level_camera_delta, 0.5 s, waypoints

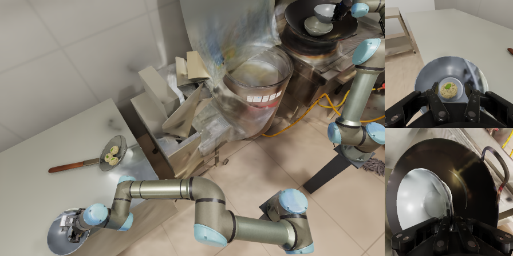R 897 852 1412, 1 90 44, -3 44 -90, 5. L -653 1017 142, -71 70 -6, -9 0 100, 63. Camera 1122, -7 83 55, 100 9 0

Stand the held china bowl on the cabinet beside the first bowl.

R500500500500500500495 L565468509491521504464
